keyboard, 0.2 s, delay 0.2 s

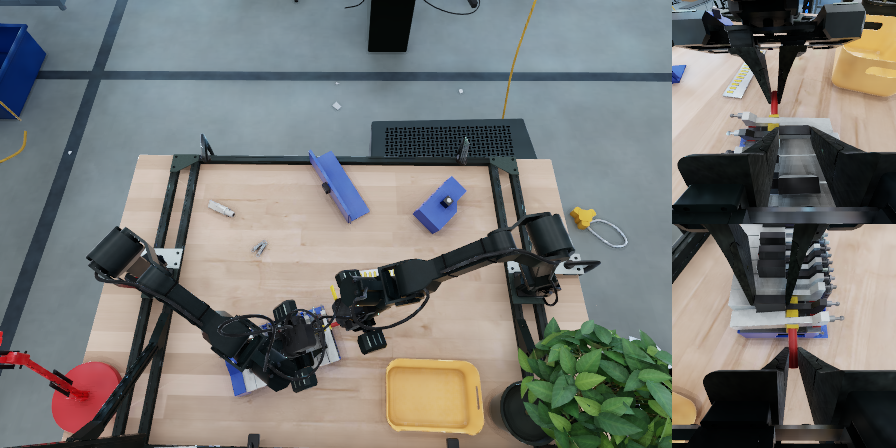R 4 959 192, -54 82 -18, -32 0 95, 9. L -53 947 146, 72 65 24, 30 1 -95, 35. Camera 1013, -1 91 42, 100 2 0

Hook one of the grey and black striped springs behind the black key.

R> a1 r1 s1 z14 L> s1 z15
